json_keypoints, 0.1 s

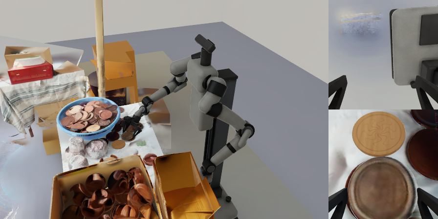R 455 -202 20, 59 40 -70, 57 -82 1, 86. L 122 295 -167, 9 -1 -100, -8 -100 0, 89. Base. Camera 706 1310 1256, -26 -78 -56, -95 32 0
{"right": {"points": [383.9, -250.4, 104.6, 424.3, -158.7, 20.0, 484.9, -245.5, 21.0]}, "left": {"points": [111.6, 295.8, -47.3, 117.6, 240.2, -166.7, 126.6, 348.8, -167.1]}, "base": [0.0, 0.0, 0.000]}

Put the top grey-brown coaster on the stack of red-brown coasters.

{"right": {"points": [382.9, -250.0, 107.9, 424.3, -159.9, 23.6, 482.2, -242.5, 24.1]}, "left": {"points": [111.5, 295.7, -47.4, 117.6, 240.1, -166.7, 126.6, 348.7, -167.1]}, "base": [-0.3, -0.3, 0.000]}
